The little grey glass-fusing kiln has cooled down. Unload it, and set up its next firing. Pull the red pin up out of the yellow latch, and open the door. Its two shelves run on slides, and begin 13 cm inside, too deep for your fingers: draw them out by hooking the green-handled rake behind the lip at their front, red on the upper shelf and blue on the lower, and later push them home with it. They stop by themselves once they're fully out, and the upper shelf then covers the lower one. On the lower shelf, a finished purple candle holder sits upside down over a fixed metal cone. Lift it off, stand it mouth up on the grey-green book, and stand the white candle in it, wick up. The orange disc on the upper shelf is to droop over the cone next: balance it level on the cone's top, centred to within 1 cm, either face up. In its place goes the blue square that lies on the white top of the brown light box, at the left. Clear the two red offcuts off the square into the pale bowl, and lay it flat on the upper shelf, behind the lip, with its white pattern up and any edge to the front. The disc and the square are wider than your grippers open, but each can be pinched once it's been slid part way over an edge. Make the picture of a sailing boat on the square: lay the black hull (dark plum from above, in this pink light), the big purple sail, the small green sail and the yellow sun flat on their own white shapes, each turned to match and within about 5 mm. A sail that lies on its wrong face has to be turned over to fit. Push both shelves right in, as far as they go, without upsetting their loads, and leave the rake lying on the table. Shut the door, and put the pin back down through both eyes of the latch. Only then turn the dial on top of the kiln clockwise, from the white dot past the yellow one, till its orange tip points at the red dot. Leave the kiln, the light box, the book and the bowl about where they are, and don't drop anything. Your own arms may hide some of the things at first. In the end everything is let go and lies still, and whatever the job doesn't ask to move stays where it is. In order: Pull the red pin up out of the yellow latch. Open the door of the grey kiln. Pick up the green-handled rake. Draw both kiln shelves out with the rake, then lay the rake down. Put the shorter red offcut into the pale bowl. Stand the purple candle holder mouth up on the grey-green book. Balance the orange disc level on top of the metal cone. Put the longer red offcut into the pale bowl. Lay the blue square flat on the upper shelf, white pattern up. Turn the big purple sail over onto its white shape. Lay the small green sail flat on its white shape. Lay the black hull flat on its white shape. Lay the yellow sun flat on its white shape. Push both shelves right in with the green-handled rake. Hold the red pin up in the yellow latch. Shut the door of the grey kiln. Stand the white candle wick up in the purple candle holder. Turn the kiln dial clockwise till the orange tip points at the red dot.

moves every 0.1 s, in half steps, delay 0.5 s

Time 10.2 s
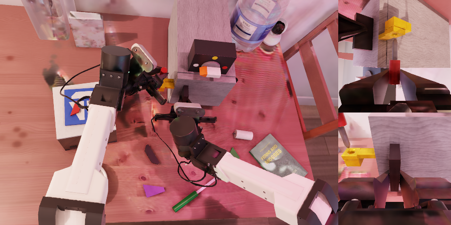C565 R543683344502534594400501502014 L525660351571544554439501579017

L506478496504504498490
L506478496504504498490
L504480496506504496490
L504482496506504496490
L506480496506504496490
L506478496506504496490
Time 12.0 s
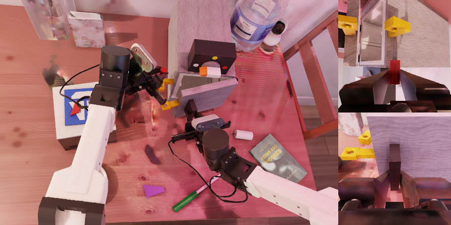C565 R548683332471541587405501468014 L525660351571544555439501579017

R542504468494454494490 L506478496506504496490
R544504468494454494490 L506480496506504496490
R548502473494454492490 L506480496504504498490
R550502475494454492490 L506480496504504498490
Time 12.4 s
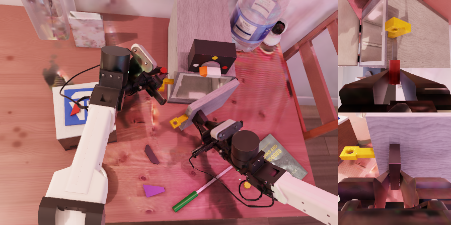C565 R555683325450546573418500443014 L525661351571544555439501579017

R549502479496456492490 L504478496504504496490
R547502483496456492490 L504482498506504496490
R537502486498464494490 L506482496506504496490
R529502490498472498490 L506480496506504496490
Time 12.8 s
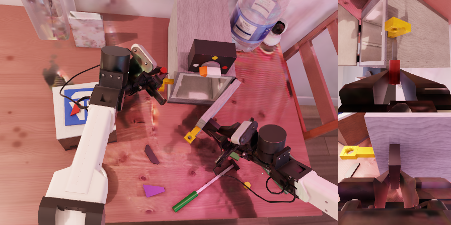C565 R563683319434551555436500423014 L525661351571544555439501579017

R514500493500484500490 L506480496504504498490
R504500494500492502490 L506480496504504498490
R498500494500496502522 L504480496506504496490
R498500496500496502522 L504482498506504496490
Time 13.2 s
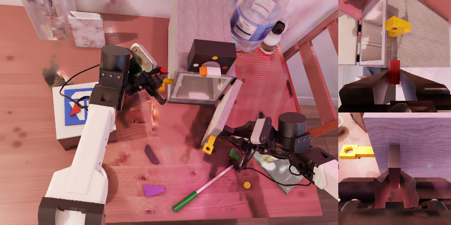C565 R572683316425556534458500409014 L525660351571544555439501579017

R498496496500496502517 L506480498506504496490
R494488500504496506500 L506478496506504496490
R494488502504496506500 L506480496506504498490
R492488502504496506500 L506480496504504498490
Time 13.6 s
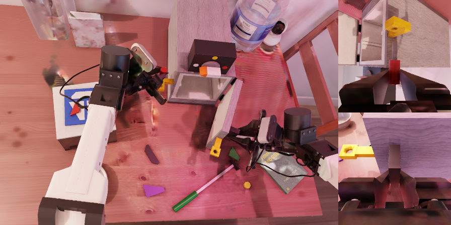C565 R575683316423558528466500406016 L525660351571544555439501579017

R492486502504496508500 L504480496504504498490
R504468496504496508500 L504480498506504496490
R516448493504496508500 L504482498506504496490
R515422491504494508500 L506480498506504496490
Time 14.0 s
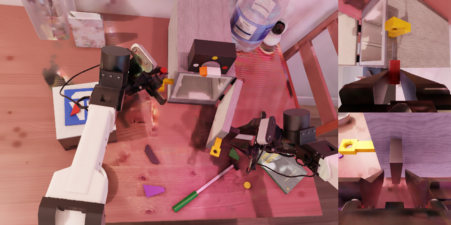C565 R576685315425560527465499406035 L525660351571544555439501579017

R505410490502492508500 L506482496504504498490
R497418490500492508500 L506482496504504498490
R492432492500494508500 L504482496504504496490
R492460494500496508500 L504482498506504496490
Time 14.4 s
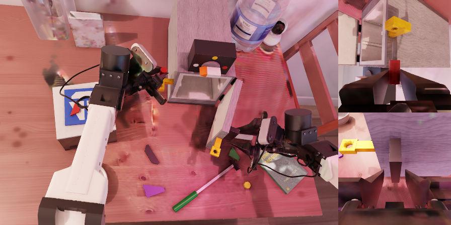C565 R578683315425560528465500406035 L525660351571544555439501579017

R492476496502496508500 L506482498506504496490
R492486496502494508500 L506482496506504496490
R490486497502494508500 L506482496504504498490
R490486497502494508500 L506482496504504498490
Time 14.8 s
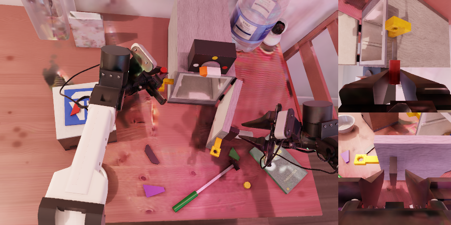C565 R580669315425560528465501406035 L525660351571544554439501579017

R490486497502496508500 L504480496504504498490
R490486497504496508500 L504482496506504496490
R490486499504494508500 L504482496506504496490
R490484499504494508500 L506482498506504496490
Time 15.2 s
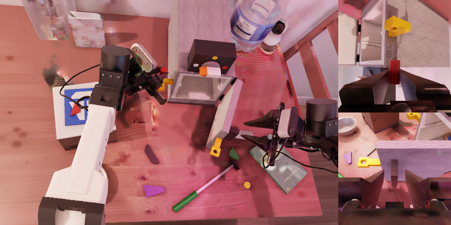C565 R580667314425560528465501406035 L525660352571544555439501579017

R490484499504494508500 L506480496506504496490
R492486500502496508500 L506480496506504498490
R492484500502496508500 L506480496504504498490
R490484499504496508500 L504478496504504498490
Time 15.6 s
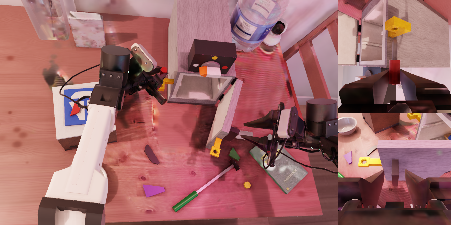C565 R580667314425560528465500406035 L525660351571544555439501579017

R490486499504494508500 L504480498506504496490
R492486500504494508500 L504482498506504496490
R492486500504494508500 L506482496506504496490
R490486499504496508500 L506482496504504498490
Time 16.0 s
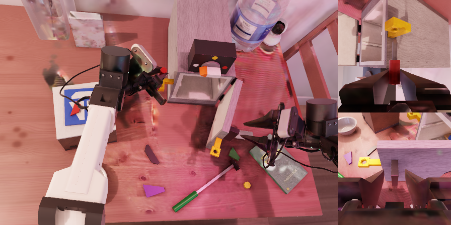C565 R580667314425560528465500406035 L525660351571544555439501579017

R490486497502496508500 L506482496504504498490
R488482499502504508492 L504484496506504496490
R486478501502512508492 L504488498506504496490
R484474507502524508484 L506488498506504496490
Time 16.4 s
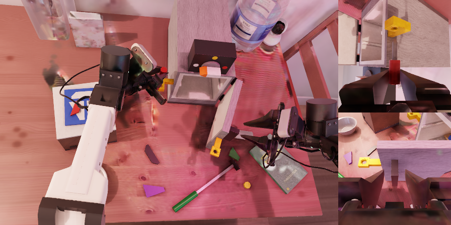C565 R580667314425560528465500406035 L525660351571544555439501579017

R481472511502534508484 L506486496506504496490
R479470513502540508485 L506490496504504496490
R479468513502542508489 L506488496504504496490
R481468513500544508492 L506488498506504496490
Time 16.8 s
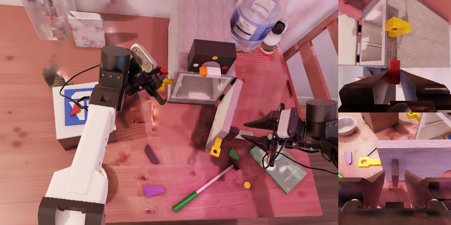C565 R580667314426560529463500407030 L525661351571544555439501579017

R483470513500544508500 L506490498504504496490
R481472513500546508500 L506490498504504496490
R481472513502546508500 L506492496504504496490
R481472513502544508500 L506494496504504496490
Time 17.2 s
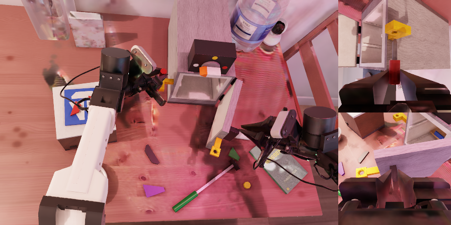C565 R578665314435561545443501418007 L525662351571544555439501579017

R481474513501544510500 L506492498504504496490
R481480511500544508500 L506490498506504496490
R481484509500546508500 L506492498504504496490
R479486509500546508500 L506492496504504496490
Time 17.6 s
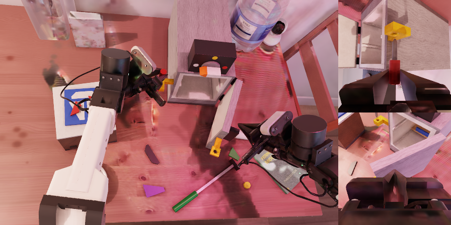C565 R575662315451562561422501437000 L525663351571544555439501579017

R479488509500546508500 L506492496504504496490
R481490509498546508500 L506496498504504496490
R482494507498546508500 L506496498506504496490
R482498507498546508500 L506500498504504496490
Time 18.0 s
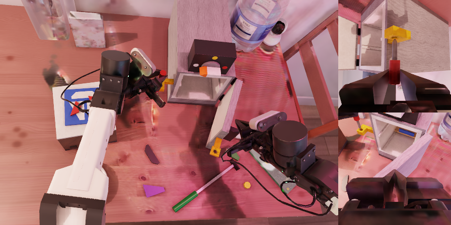C565 R572659317471562573408502462000 L525664351571544555439500579017

R482500505498546508500 L506504498504504496490
R484500505498546506500 L506512498
R486502503498548506500 L504520498
R486506503498548506500 L504520498
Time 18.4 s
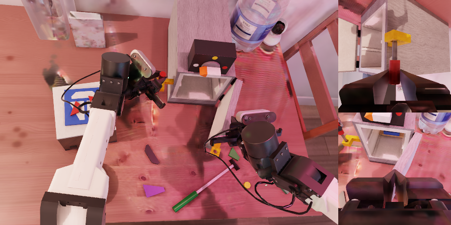C565 R569658318494562578401503490000 L525666351571543555439500579017

R488510501498548504500 L504522498
R490538499498540504500 L504508498
R494564496498532504500 L504500498
R523556489498512504500 L504500496500502498520
